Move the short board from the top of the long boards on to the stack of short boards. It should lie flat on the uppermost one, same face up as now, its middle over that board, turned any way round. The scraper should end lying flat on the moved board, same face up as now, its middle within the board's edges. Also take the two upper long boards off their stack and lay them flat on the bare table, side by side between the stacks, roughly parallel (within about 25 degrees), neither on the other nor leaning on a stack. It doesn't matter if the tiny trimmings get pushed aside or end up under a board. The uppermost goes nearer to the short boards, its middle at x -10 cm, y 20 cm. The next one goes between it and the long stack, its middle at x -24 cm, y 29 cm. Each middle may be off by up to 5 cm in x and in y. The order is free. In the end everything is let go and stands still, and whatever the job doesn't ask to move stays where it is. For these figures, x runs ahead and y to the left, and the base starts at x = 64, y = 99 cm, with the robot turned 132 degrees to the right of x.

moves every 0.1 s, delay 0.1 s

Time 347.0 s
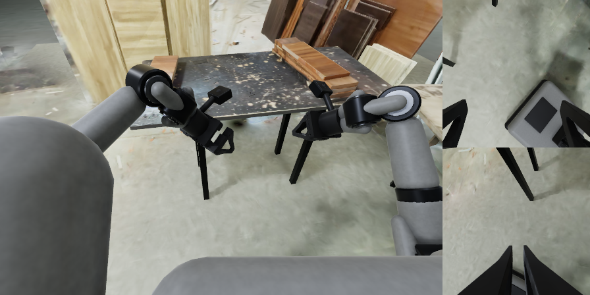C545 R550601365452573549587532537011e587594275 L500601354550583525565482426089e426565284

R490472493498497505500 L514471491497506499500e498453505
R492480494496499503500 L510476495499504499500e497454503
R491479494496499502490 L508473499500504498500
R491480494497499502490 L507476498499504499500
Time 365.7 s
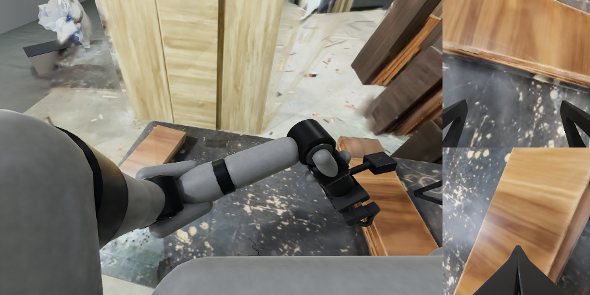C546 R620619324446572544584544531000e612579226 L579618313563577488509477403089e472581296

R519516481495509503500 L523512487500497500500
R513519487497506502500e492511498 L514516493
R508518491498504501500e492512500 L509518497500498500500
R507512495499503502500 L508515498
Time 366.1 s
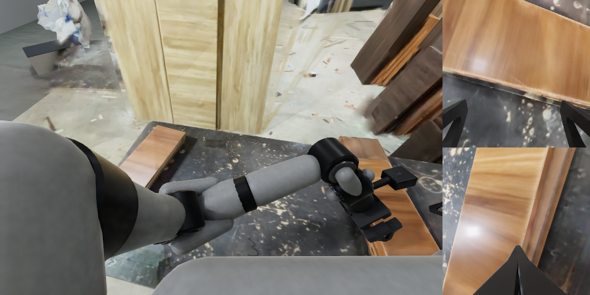C546 R627626317449572546585548519000e610581224 L587624308563577489512476404089e480586293

R505506498 L507508498
R503506499 L504507499
R500506500 L501508501
R501507500e495508503 L500509501
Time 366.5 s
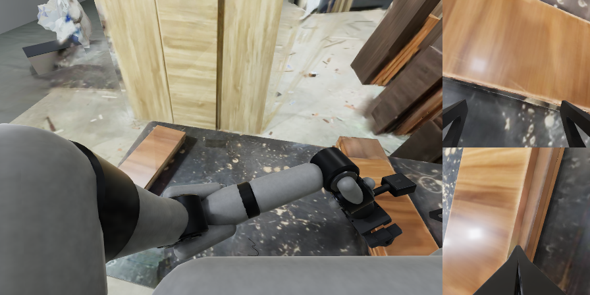C546 R629629316448572547585550517000e608583224 L589628307563577490513476404089e481587292

R502507501e494508503 L500508500
R499505502 L500509499
R499505502 L500509499
R501503501 L499507500
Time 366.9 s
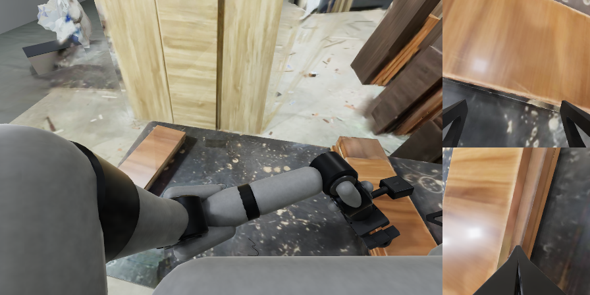C546 R629632316448572546585550517000e607585224 L590630307564577490513477404089e481587291

L499504500
L499502499
L499502499
L499502499
hold
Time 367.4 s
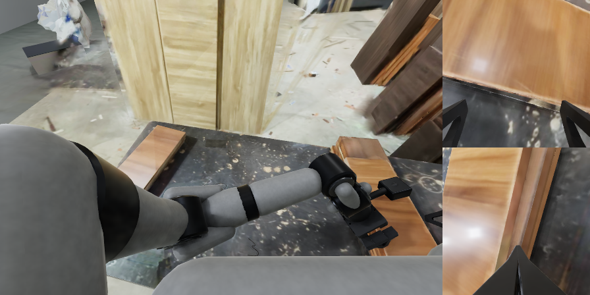C546 R629633316448572546585550517000e607585224 L589631308563577490513477404089e481587291

hold
hold
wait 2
R497500500 L505501500
R493500501 L509501499
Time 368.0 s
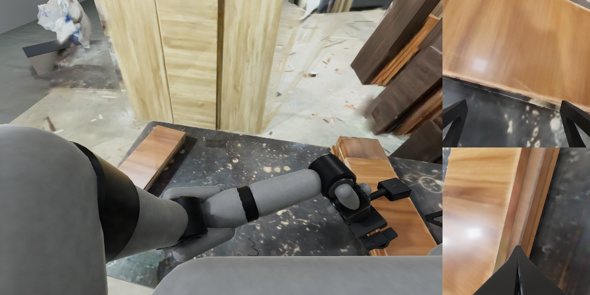C546 R629633316448572546585550517000e607585224 L589632307563577490514477404089e481587291

R489500501 L513499498
R486500501 L515495498
R486500500 L514495498500500498500
R485500500499500502500 L512494497
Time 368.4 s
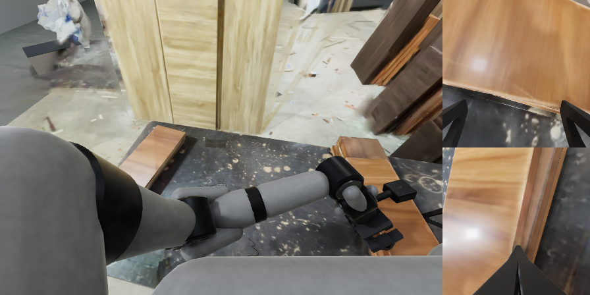C546 R627633317450573547586548517000e606587224 L593633307563577490514477404089e485587291

R482500500499498505500 L511492496500500498500
R479500500500497507500e495506501 L512488494499501496500
R476499501500496508500e494507502 L515484493499502495500
R473498502501495508500 L517481492499502494500
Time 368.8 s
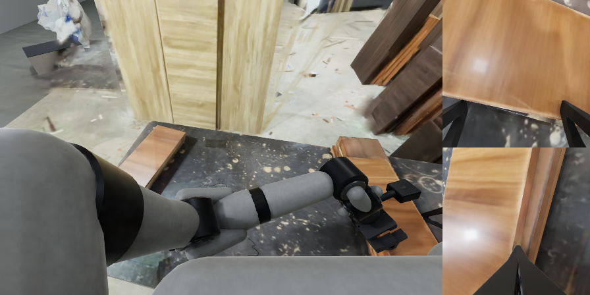C546 R626633317451573548587547515000e605588224 L595633307563577491514477404089e486587291

R473489502501495508500 L516473492499502494500
R473480502501494508500 L515465492499502494500
R469467504502493507500 L511452494499502493500
R467462507502494507500 L508442496499501492500
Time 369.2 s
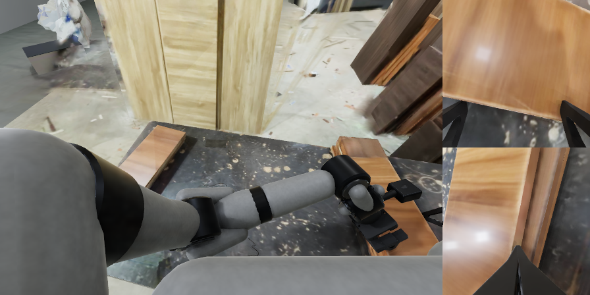C546 R625629316451573548586548515000e604589224 L593630307562578491515477404089e486587291

R454473512503492506500 L497454500499500493500
R445488514503491506500 L489469502500500493500
R439496514503491507500 L483479503499499494500
R451496508502493508500 L495479499499500494500
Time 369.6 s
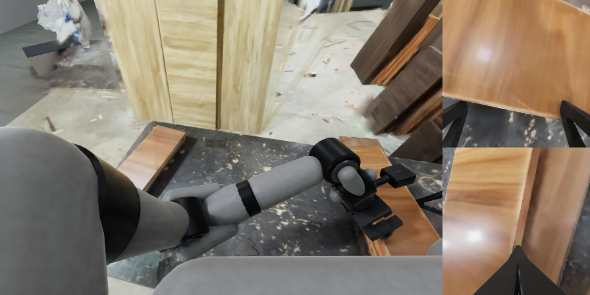C546 R617622321452573548587545519000e603589225 L585623310562578493518477404089e480588291

R452493509503492508500 L496477500499500493500
R446494512503492507500 L491476501500500492500
R439495513504491507500 L484479503499500493500
R450493508503492507500 L495479499499501494500
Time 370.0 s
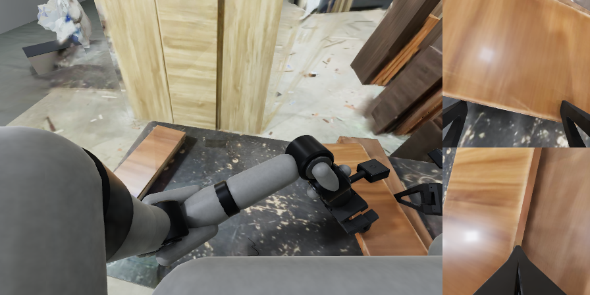C546 R606623325451572549587544523000e600593227 L575623314562578496523477405089e472589290

R451493507503492507500e498503503 L496478498499501493500
R445493510503492507500e497504506 L492477499499501493500e480492503
R438494511503490507500 L485479502499500493500e474490503
R450491507503491507500 L497478501500501493500
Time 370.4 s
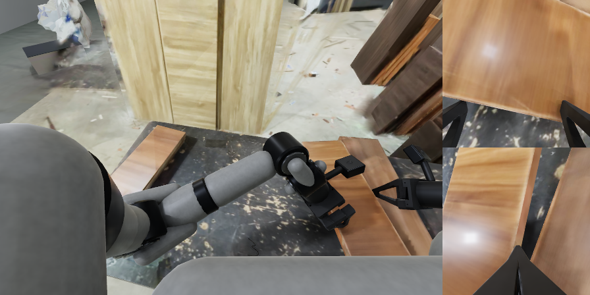C546 R595623330450571550586543526000e598596229 L564624317561579498526477406089e462588289

R451491505503491507500 L498478501500501492500
R445493506502491507500 L493477501500500492500
R438493508503491507500 L487478502499500492500
R452491504502492506500e500501505 L500477499500501492500
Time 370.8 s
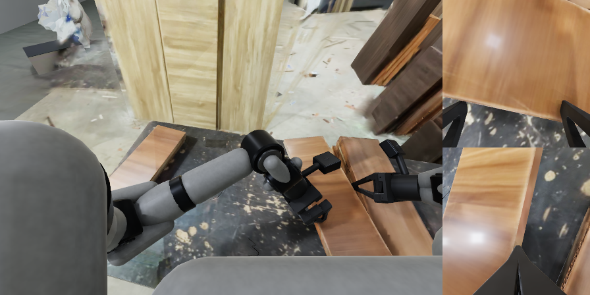C546 R583623334448569550585541531000e595599232 L553624320560580500530478407089e453586288

R452492502502492507500e503499505 L500477500500501492500
R446493504502491506500 L495476501500501491500e481487500
R439492506503490507500 L489478503500500492500e475484498
R451489502503491507500 L500477502501501492500
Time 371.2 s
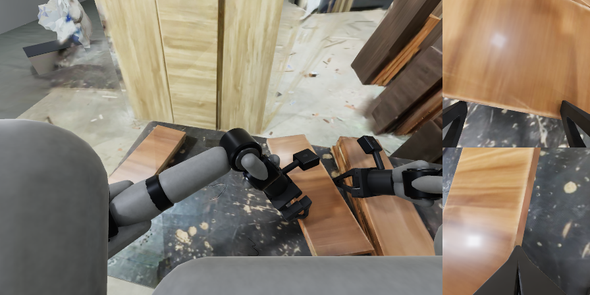C546 R572624338448569551585540534000e594600236 L543625322559581502534477409089e444583286

R452489501502491507500 L502476501501502491500
R446492503502491506500e501500511 L496476503501501491500
R439491503502491507500e501499513 L489478505500500492500
R453490498501491508500 L503476502501501491500
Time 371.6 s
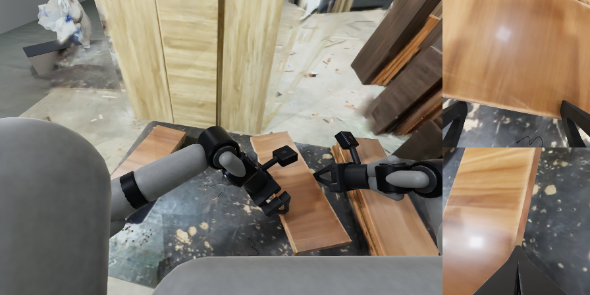C546 R561623343447568551585537538000e592602240 L532625326558581504537477410089e436578283

R453491498501491508500 L503477500501502491500
R448493500501492507500 L497477502501501491500
R440492501502491507500 L491479504501501492500
R454489498502492507500e503496511 L504478502502502491500
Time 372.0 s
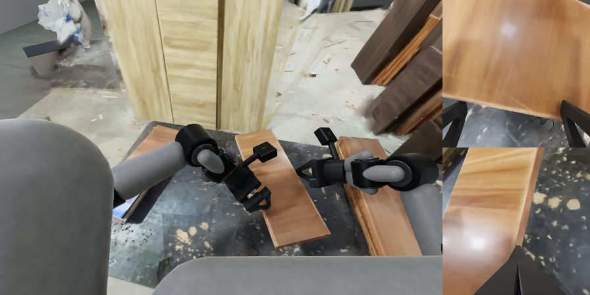C546 R549623346445567551583536542000e591602245 L521625329558581506541477412089e428573280

R454490498501492508500e505494512 L505478502501502491500
R449493498500492507500 L500477504501501491500e487481496
R442492499501491507500 L493478505501500491500e484476494
R454490496500492507500 L504477505503502492500
